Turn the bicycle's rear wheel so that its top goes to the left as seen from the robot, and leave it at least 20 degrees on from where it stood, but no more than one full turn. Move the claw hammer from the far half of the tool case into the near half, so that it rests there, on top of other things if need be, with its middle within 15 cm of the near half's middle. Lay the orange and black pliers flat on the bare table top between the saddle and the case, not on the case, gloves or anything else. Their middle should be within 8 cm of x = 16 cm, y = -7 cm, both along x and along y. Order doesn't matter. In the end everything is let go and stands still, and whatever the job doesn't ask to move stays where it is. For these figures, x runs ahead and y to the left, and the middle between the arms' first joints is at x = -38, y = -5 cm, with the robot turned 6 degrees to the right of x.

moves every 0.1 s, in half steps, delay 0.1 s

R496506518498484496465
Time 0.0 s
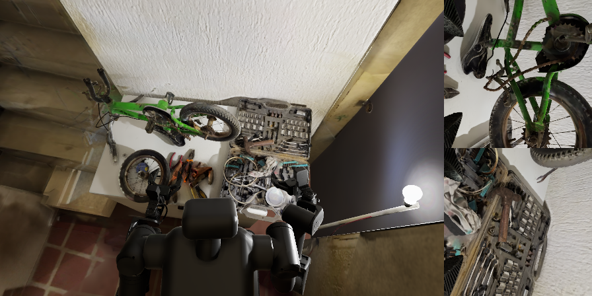C567 R564782344477559577596501529095e559770227 L430780347516525595599499484095e411756199

R491514535495468493465
R493518552493458489470
R492518560493452485483
R492520562493450485500
R490520561493450485500
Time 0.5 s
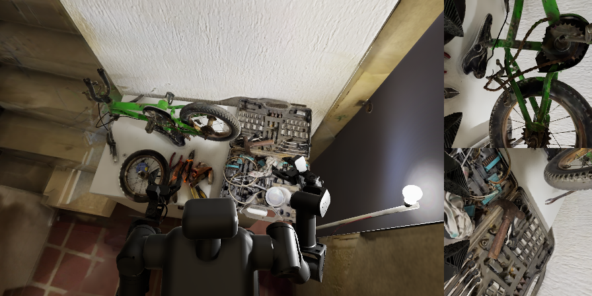C567 R560787355455566560578496563061e576765240 L430780347516525595599499484095e411756199

R490520563493450485500
R490520565493450485500
R490520565493452485500
R488520567493452485500
R486520569493450487500
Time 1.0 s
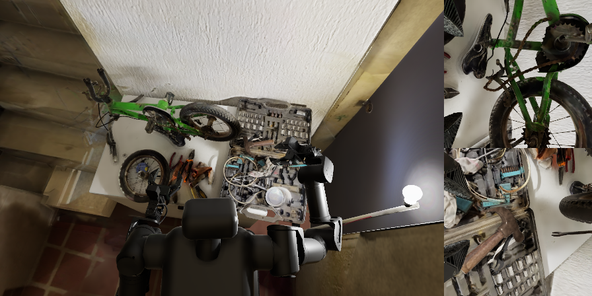C567 R555795370441575530540494591061e588753266 L430780347516525595599499484095e411756199

R485518571493452487500
R481518573493452487500
R473516574495452487500
R472510568497458490500
R474506562497464492500
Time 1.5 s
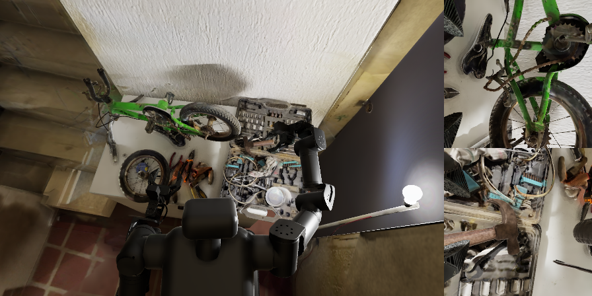C567 R551803384444583499496498600061e578740297 L430780347516525595599499484095e411756199

R482496539496482496500
R488488519498492498500e446434557
R491482513
R504496502
Re504506496
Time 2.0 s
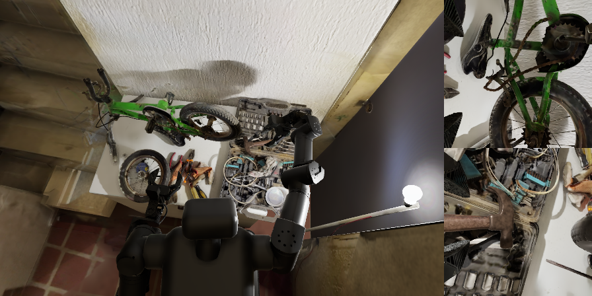C567 R549803389446584494488500599061e565726314 L430780347516525595599499484095e411756199

Re505506494
Re505508494
R484522503
R470544503
R463558493500500498500
R479538490
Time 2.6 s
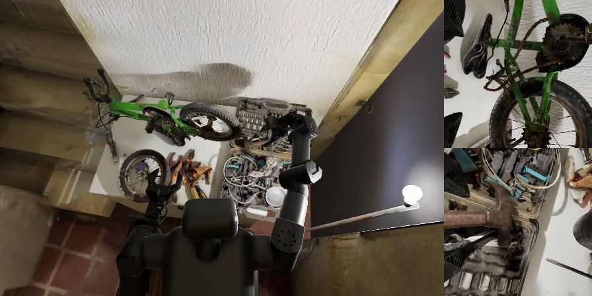C567 R544808390447585496489497599061e563727314 L430780347516525595599499484095e411756199

R493516491
R500504498
R502504498
R500504498
hold
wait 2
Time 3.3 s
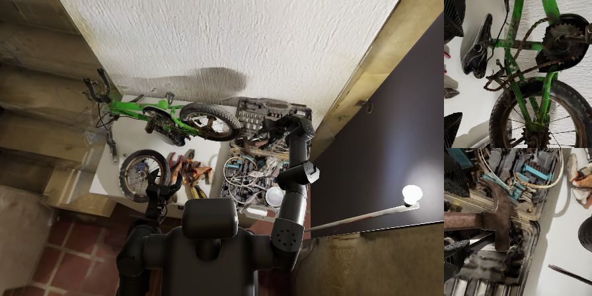C567 R543811389447585495489498599061e562731313 L430780347516525595599499484095e411756199

hold
R490520501501502492500
R480542502500506482500
R474542498499504486500e526558460
R481540490503500492500e513538473
R499526492500502496460
R498508496498500500460
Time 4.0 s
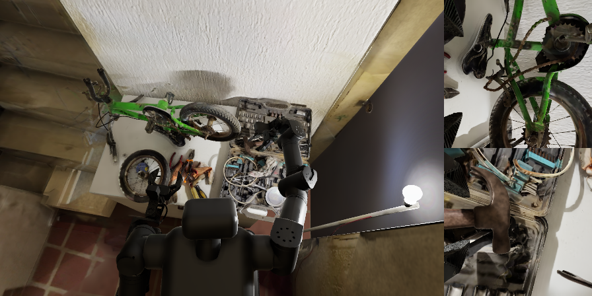C567 R539819389455589497492500600053e564737309 L430780347516525595599499484095e411756199

R502500500500500500460
R502502496498500498465
R500500498500500500477
R502500498500500500477
R502500498500500500477
